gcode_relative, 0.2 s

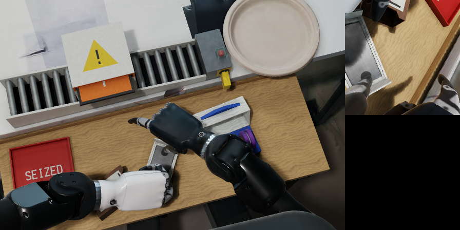R 446 75 4, 12 51 -85, 65 60 46, 84, tips -21 62 178, -19 162 184, -23 86 125, -40 84 125, -57 84 117. L 356 74 5, 39 -24 -89, -47 -88 3, 62, tips 21 83 170, 21 164 175, 26 105 118, 46 107 114, 62 108 107. Camera 123 74 1121, 31 -5 -95, -17 -99 0

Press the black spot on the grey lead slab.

T1 G91 G1 X0.6 Y-0.2 Z-2.1 A0.0 B0.0 C0.0 S89.4
T2 G91 G1 X0.0 Y0.0 Z0.0 A0.0 B0.0 C0.0 S66.0
